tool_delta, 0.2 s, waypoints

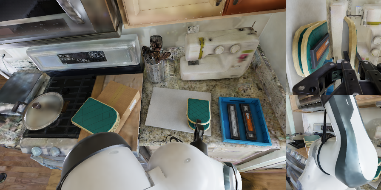R 162 727 283, 21 19 96, 7 -98 18, 14. Camera 847, -13 83 54, 99 15 0

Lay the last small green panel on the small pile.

R493495505498499496486
